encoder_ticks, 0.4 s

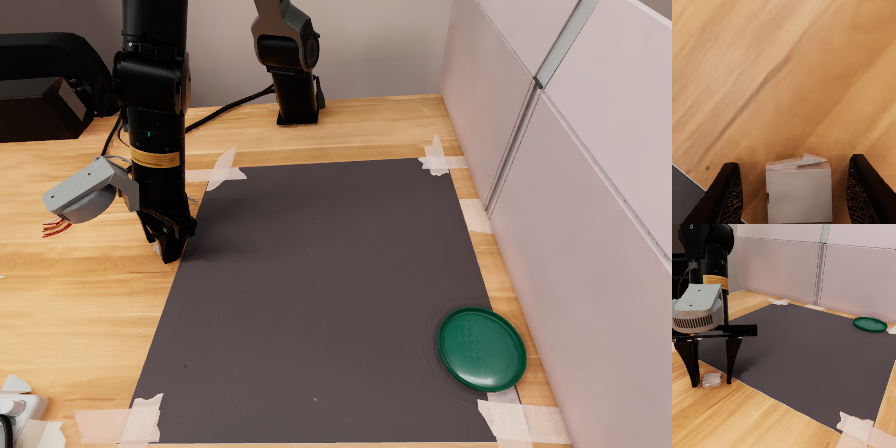R joints -20 103 -45 -35 18 57, 318 -162 11, 30 -31 -90, -71 -71 0, 45. Camera 580 120 370, -62 -8 -78, -3 100 -8
1818,3216,1532,1646,2255,2701,45

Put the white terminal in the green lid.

1821,3210,1543,1642,2253,2709,12
